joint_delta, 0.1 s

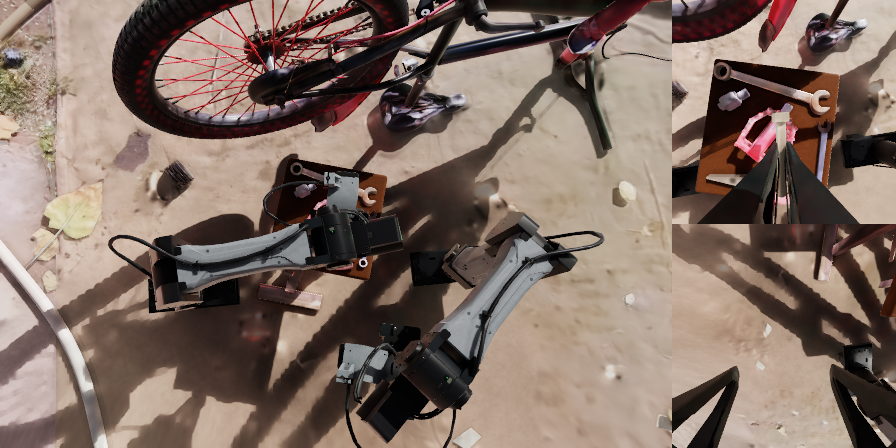R joints 131 86 94 -88 0 54, -181 -100 348, -13 14 -98, 96 -21 -16, 97. L joints -84 105 103 -82 -26 -75, 109 -43 309, 44 -6 -89, -14 -99 -1, 9. Camera -46 -21 1158, 16 -2 -99, -10 -100 0

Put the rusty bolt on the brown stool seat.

R500500500500500500501 L480569576488484469491
